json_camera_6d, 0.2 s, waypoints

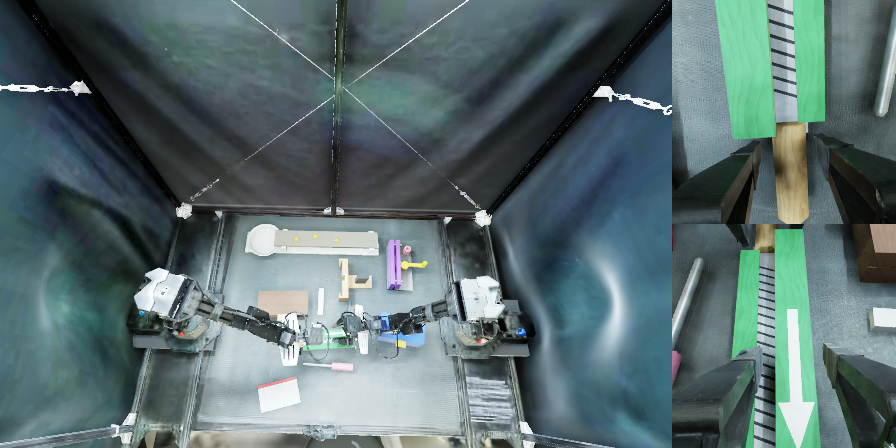R -3 365 1156, -85 29 43, -8 -89 44, 39. L -129 393 1153, 22 42 88, 6 90 -44, 35. Camera 1239, 2 -44 -90
{"right": {"position": [-0.003, 0.365, 1.156], "rotation": [-0.513, -0.342, -0.787, -0.080, -0.894, 0.441], "gripper": 0.039}, "left": {"position": [-0.129, 0.393, 1.153], "rotation": [0.973, -0.154, -0.175, 0.063, 0.895, -0.441], "gripper": 0.035}}

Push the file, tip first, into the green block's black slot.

{"right": {"position": [-0.003, 0.365, 1.156], "rotation": [-0.513, -0.342, -0.787, -0.080, -0.894, 0.441], "gripper": 0.040}, "left": {"position": [-0.126, 0.391, 1.150], "rotation": [0.968, -0.167, -0.186, 0.068, 0.893, -0.444], "gripper": 0.036}}
